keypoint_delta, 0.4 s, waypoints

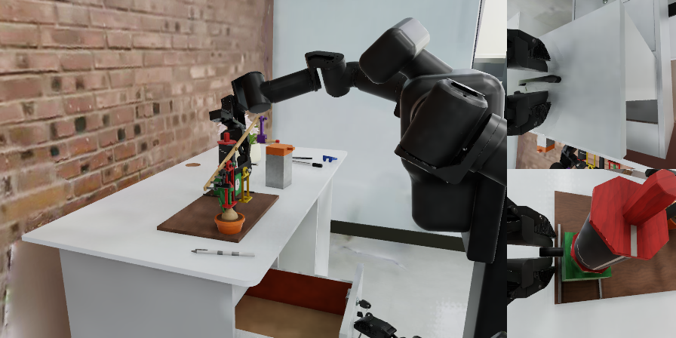R -49 380 1254, 7 87 -49, -91 26 33, 15. L 236 602 786, -63 13 76, -9 -99 9, 29. Camera 423, 0 27 96, 100 0 0

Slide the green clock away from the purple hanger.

R493500502490503504508497497 L501501498500498502501507499
